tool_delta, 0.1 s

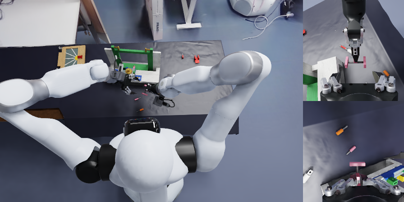R -43 1007 430, -42 85 32, -86 -48 16, 9. L -95 968 433, 54 84 8, -25 25 -93, 74. Camera 1167, -1 94 34, 100 1 0

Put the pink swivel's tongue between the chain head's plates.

R503508501497499494491 L500500500500500500501
